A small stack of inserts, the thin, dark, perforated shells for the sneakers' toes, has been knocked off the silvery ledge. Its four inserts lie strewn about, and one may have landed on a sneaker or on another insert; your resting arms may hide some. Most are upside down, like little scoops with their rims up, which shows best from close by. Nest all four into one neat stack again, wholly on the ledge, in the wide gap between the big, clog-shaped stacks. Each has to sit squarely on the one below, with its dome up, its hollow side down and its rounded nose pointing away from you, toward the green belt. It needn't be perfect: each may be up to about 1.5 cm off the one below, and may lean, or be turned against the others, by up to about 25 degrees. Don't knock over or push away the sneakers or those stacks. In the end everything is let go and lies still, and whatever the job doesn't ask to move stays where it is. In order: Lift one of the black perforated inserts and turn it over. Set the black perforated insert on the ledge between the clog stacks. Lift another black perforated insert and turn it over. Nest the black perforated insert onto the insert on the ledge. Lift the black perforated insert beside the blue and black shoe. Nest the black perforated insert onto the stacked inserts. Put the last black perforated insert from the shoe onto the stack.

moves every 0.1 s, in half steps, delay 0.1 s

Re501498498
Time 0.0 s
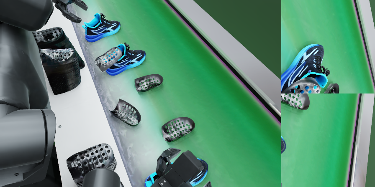C555 R540650290562559552564502423108e425636243 L428650476581558491490499400109e340612403

R502500499498498499500e501494488
R504500493495496496500e503488476
R507500490491496495500e504482466
R508502488488494497500e507476454
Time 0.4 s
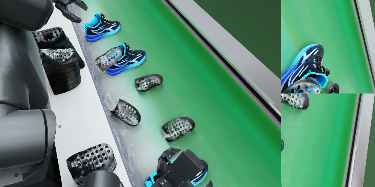C555 R540650290562558552565499424108e426635240 L428650476581558491490499400109e340612403

R509498490487492494500e512468445
R510498488488490492500e512460437
R509496492488488492500e516452432
R510496495485490494500e525444428
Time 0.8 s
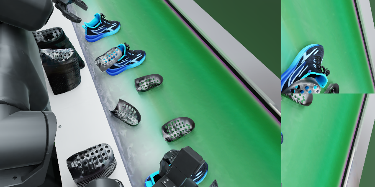C555 R543648289562559552570490429108e428628229 L428650476581558491490499400109e340612403

R510492503487488494500e533438429
R510488509492488493500e537430430
R511488514493488494500e544422434
R508488521492488498500e555416439
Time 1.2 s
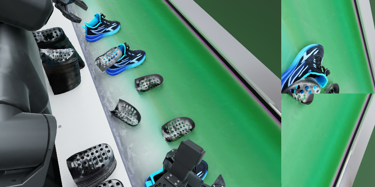C555 R545645291561559554574483435108e435615216 L428650476581558491490499400109e340612403

R507486527494490498500e566412446
R506484535498492499500e569410456
R505492541501496504500e576410468
R505494547500498506500e585412481
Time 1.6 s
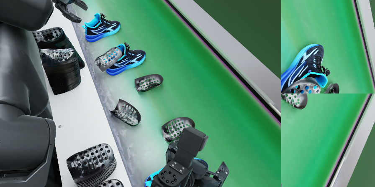C555 R546641299558558557578482440108e448598206 L428650476581558491490499400109e340612403

R501498552502500509500e592416493
R500502556503502511500e594422507
R498512556502504515500e596428520
R496520557499508516500e599438531
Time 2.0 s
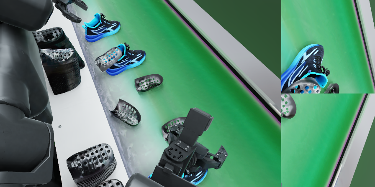C555 R547640310555561558577490437108e467581205 L428650476581558491490499400109e340612403

R491528558496510520500e600448544
R483534558496512522500e595458553
R480542555494514521500e589470559
R473550550491516522500e585478566
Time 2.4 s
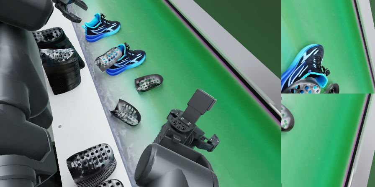C555 R545645321551569552571500430108e486571214 L428650476581558491490499400109e340612403

R466554544489516524500e577486571
R459556540487514523500e568494572
R455556533486514521500e560502572
R450554527486514521500e552508571
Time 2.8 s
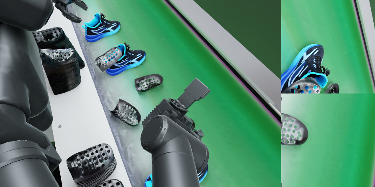C555 R538656329544581539561505421108e501569228 L428650476581558491490499400109e340612403

R448552522484514520500e545512567
R449546518484512518500e537514565
R449540516485508516500e529516557
R456534508486508513500e523514548
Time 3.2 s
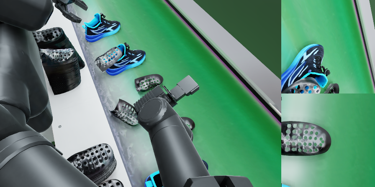C555 R528665333536590525552503415108e510570241 L428650476581558491490499400109e340612403

R462526508489506509500e516512538
R472520504491504508500e511510528
R482512503496502505500e506506516
R495504503e502502507
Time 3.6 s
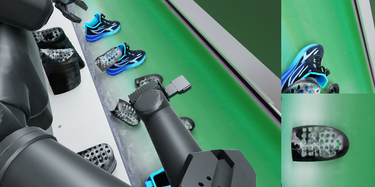C555 R522670334530594517548500412108e513573248 L428650476581558491490499400109e340612404

hold
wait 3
R508520502 L501480498498500501500
R515536506 L503462497493502504500
R521552506 L514442489490504505500
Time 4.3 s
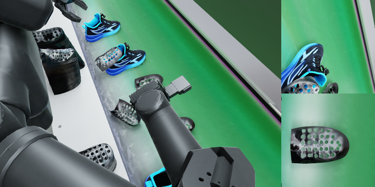C555 R522672335530594517548501412108e514573249 L428648475581558490490496401109e340611404

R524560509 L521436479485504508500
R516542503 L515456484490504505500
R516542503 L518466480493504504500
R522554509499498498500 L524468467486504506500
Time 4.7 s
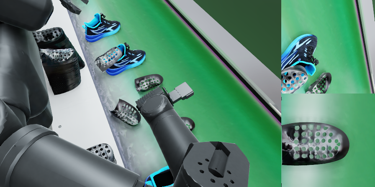C555 R527682337530594517548501412108e515577254 L432638472578560483489487402109e340607411

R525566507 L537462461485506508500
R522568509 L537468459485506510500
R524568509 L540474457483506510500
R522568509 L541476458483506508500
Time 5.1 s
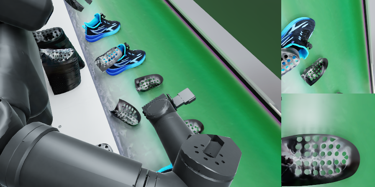C555 R532694339531594517549500413108e516582260 L438632464573562473487474404109e342603417

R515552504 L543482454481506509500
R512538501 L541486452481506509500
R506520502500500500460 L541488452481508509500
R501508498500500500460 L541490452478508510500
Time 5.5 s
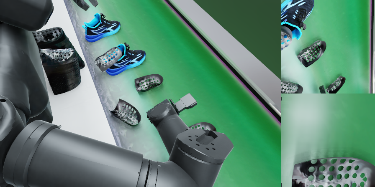C555 R535703340531594517549500413106e516587265 L446629454568562461485459410109e348600426

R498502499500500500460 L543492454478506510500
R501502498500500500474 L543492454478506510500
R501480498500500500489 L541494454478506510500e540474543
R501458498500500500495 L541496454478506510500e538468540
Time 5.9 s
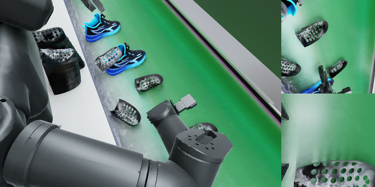C555 R535703340531594517549500413063e516587265 L455627444561559448485444419109e356598434

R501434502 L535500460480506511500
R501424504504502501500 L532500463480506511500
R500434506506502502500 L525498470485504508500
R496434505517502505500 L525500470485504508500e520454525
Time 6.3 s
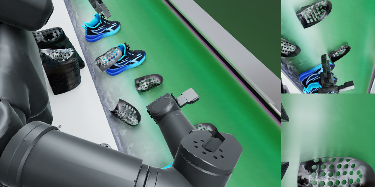C555 R534692340530594517548501412060e516581260 L462627435555555437486432428109e363592441

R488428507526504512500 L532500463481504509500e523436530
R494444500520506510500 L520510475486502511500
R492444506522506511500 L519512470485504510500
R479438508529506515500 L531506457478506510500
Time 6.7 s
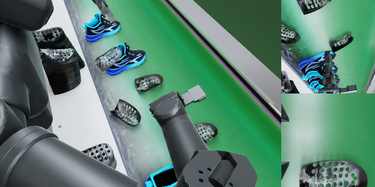C555 R532680341523592530545517412060e513577249 L468626428550550429488423437109e369582446

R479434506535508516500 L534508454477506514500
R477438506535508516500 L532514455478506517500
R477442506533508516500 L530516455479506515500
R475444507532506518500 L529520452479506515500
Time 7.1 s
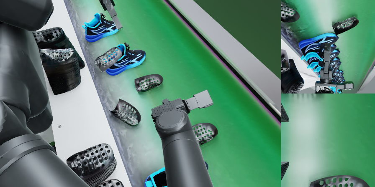C555 R527668343514585551536543418060e507575236 L476625418544540420491413452109e381567451

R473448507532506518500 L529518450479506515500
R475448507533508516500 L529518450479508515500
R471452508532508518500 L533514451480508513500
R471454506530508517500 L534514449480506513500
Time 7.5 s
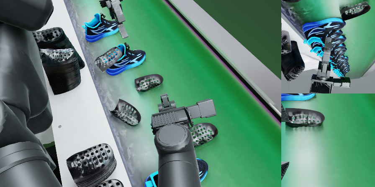C555 R521657346507571570526566430060e500574226 L483627408537530412497406467109e398558452

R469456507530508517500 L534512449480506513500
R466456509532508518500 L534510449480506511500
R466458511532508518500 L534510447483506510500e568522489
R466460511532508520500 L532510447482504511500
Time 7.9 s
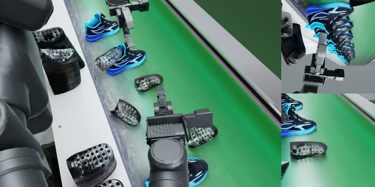C555 R515647348503553585513584447060e493575219 L490628398531519407504402481109e415558450

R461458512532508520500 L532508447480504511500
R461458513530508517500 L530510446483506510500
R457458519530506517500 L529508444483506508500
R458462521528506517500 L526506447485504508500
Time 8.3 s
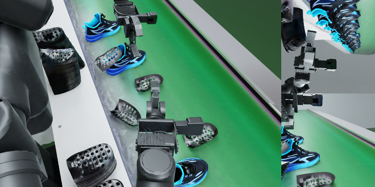C555 R507637352503532595499595468060e490576216 L497629387527508404510401494109e427563447

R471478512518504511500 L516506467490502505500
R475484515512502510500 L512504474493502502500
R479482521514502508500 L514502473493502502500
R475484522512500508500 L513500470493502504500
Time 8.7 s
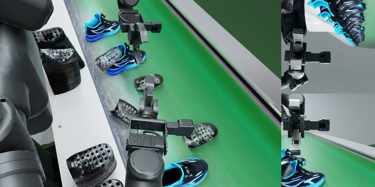C555 R503632355504518598491598482060e490577217 L500630380526502403513401501109e434567444

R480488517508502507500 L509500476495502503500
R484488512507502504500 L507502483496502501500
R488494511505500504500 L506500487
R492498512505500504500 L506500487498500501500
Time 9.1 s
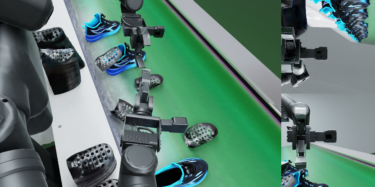C555 R499629359505512599487598489060e492579219 L502630376524499403515401504109e438568442

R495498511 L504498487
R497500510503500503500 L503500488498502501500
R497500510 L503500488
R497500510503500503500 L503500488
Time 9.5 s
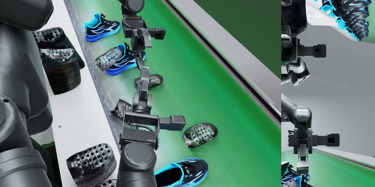C555 R499629361505509599485599492060e494580221 L503630373524498403515401506109e439569441

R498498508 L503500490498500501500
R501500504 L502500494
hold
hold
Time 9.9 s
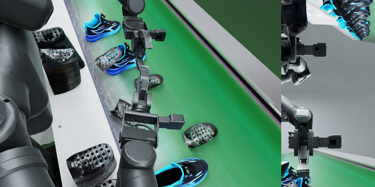C555 R498629362504508600484598493060e495580222 L503630372524497403516402507109e440569440

hold
hold
R512504495497500497540
R522510488491498495540
R542518479481496492539
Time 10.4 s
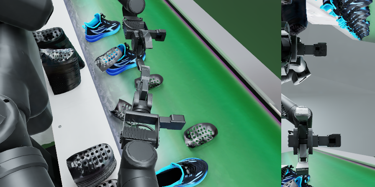C555 R499630361504510599484598491078e495580222 L503630372524497403516402507109e440570440

R558524473476494489521
R565526471473494486509
R565528471469492485500
R562526472468490482500
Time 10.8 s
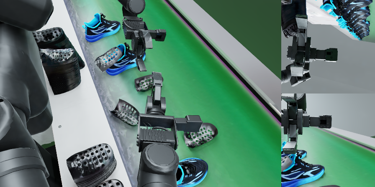C555 R508637356500529596492595471108e494577220 L503630372524497403516402507109e440570440

R564524473468492482500
R557524475467490484500
R553524476467490484500
R552524478467490484500
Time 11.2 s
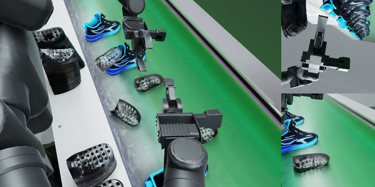C555 R520644350497552585505585448108e496574222 L503630372524497403516402507109e440570440

R550526479467490484500
R551526482467490484500
R547526481467488484500
R547528481467488484500
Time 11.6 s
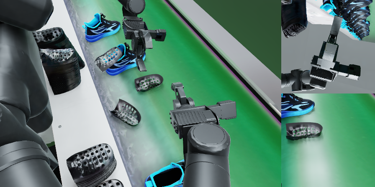C555 R529651344498572569517568429108e502571228 L503630372524497403516402507109e440570440

R548530479467490484500
R546534478465490485500
R546536478465490485500
R546538478465488484500
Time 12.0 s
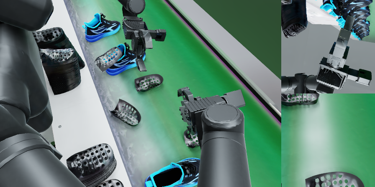C555 R539658339502587549529546416108e508568238 L503630372524497403516402507109e440570440

R547542476465488485500
R544546477467490486500
R542546479470492487500
R523532486481494492500
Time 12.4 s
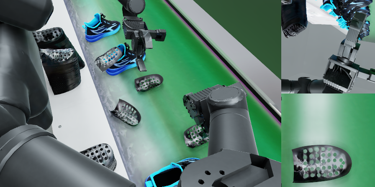C555 R548667335509596527539521410108e514567250 L503630372524497403516402507109e440570440

R514530489485496496500
R514532487485496496500
R512532489487494496500
R509528490488496497500
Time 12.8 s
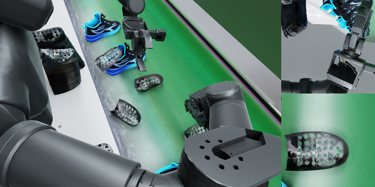C555 R552673333512598516543509410108e516568258 L503630372524497403516402507109e440570440

R507520492490498497500
R504516495494498498500
R503514497494498498500
R501516496
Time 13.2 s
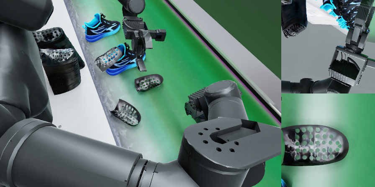C555 R553677332514598511544504411108e517569261 L503630372524497403516402507109e440570440

R501516496496500499500
R502516494494500498500
R501514496
R501508498
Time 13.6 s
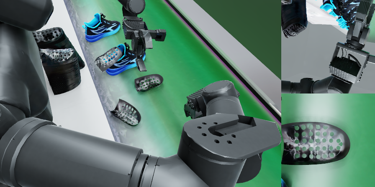C555 R553680332515599508545501411108e517570263 L503630372524497403516402507109e440570440

R501504496
hold
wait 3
R504516501498500501500
R508530502496500505500
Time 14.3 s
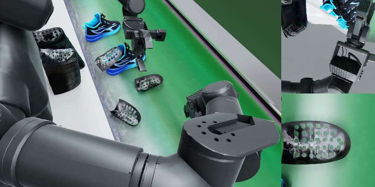C555 R554681331515599508545500411108e518571265 L503630372524497403516402507109e440570440

R505546504495498511500 L500498500
R508554502492498512500
R506558502490500514500
R506556502490500514500
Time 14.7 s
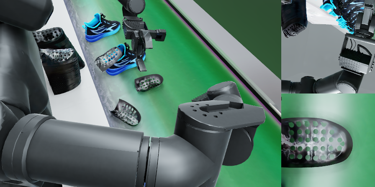C555 R556690332508600504546500411108e518576275 L503630372524497403516402507109e440570440

R504556499493500510500
R502558499494500507500 L498498499
R499548496
R496534499
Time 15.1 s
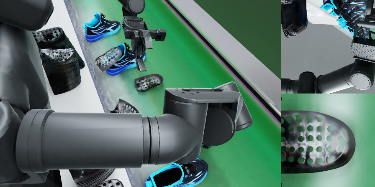C555 R557701332501600500546499411108e516584288 L503630372524497403516402507109e440569440

R499516498499500502460
R496504499499500502460 L500498500
R500500500500500500460 L500500500
R498500501500500500474 L499500502
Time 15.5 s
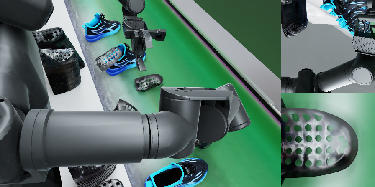C555 R557704332500600499546499411087e515587291 L503629372524497403516402507109e440569440

R498478499500500500473
R498458499500500500473
R503434503502500501490
R502424507504500499490
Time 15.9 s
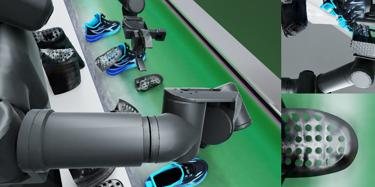C555 R555699332500600498545499411087e516584287 L503629372524497403516402507109e440569441

R500432506
R491434508513502506490
R480430511522504511490
R486438506519504508490
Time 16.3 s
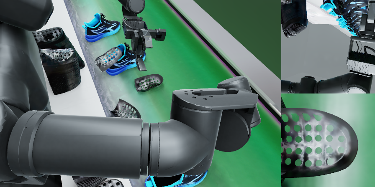C555 R553686333497600505545506411087e518576279 L503629372524497403516402507109e440569441

R478440512522504509490
R468436516528504512490 L499502502
R483454508519504508490
R478456510520504510490
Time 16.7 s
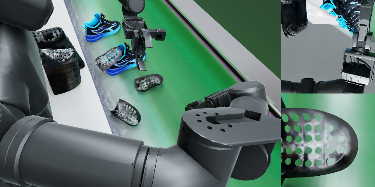C555 R548675335490597521541523412087e518571266 L503629372524497403516402507109e440569441

R464448517527504514490
R461440512531506515490
R458442515533506516490
R456444514533508516490
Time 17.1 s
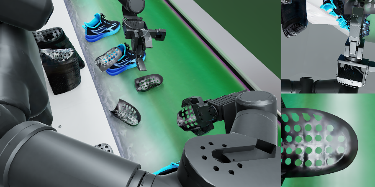C555 R541665338481590540534544417087e516569255 L503630372524497403516402507109e440569441

R454446516533508516490
R452452515533506516490
R452454515533506516490 L500502500
R452456515532506518490
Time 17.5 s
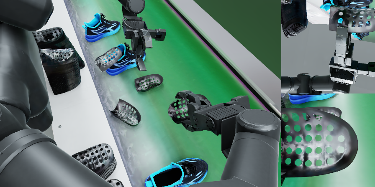C555 R532654341474575561523566429087e511570243 L503630372524497403516402507109e440569441

R452458515532506518490
R449460516532508518490
R447460516532508518490
R445460517533506516490
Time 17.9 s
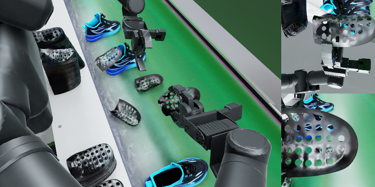C555 R522645345469554579510584447087e506573234 L503630372524497403516402507109e440569441

R446462520531506515490
R444464521528506517490 L501500498
R444464521528506517490
R443466523527504514490
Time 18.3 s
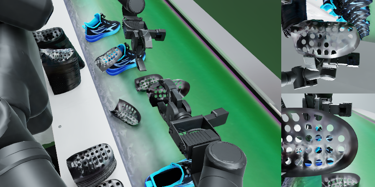C555 R511637350469530590498595467087e502576229 L503630372524497403516402507109e440569441

R447470524523504513490
R464482517514502508490
R471488514510502507490
R474486517511502505490
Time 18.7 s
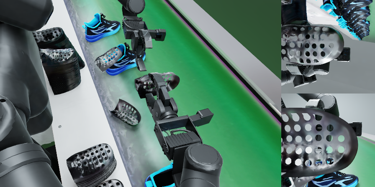C555 R503631354470515594490598482087e500578227 L503630372524497403516402507109e440569440

R472486517511500505490
R477490516509500505490
R482494511505500504490
R485496510503500503490 L501500498
